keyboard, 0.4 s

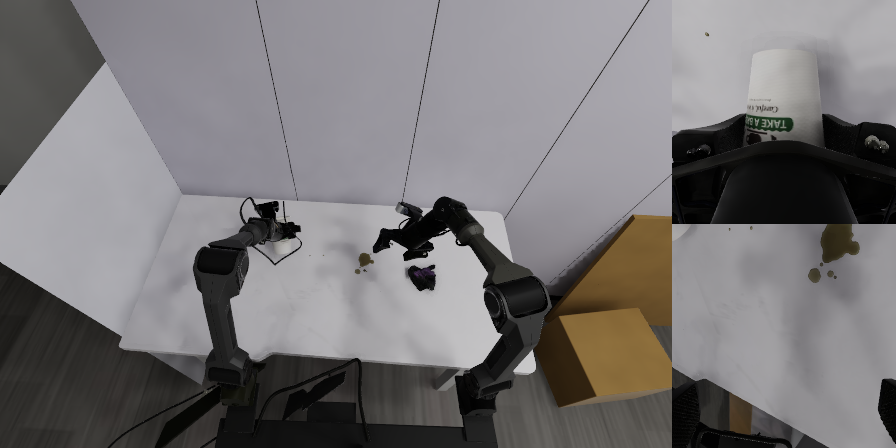R 138 865 502, -53 85 -1, 85 53 6, 100. L -205 1002 657, 7 88 47, -99 12 -8, 72. Camera 1077, -2 82 57, 100 2 0

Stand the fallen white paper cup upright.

L> d2 r3 w14 i16 e3 j1 x2
